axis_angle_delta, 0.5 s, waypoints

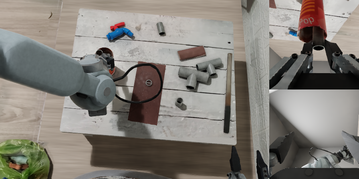R 238 -245 522, 92 27 28, 19 33 -93, 85. L 493 143 388, 61 12 -79, -18 98 0, 21. Camera 129 -3 1239, 30 3 -95, 11 -99 0

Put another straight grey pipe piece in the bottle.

right position: 0.0 0.0 0.0; gripper: 8.5
left position: 0.0 0.0 0.0; rotation: 0.00 -0.04 -1.00 0.4; gripper: 4.3
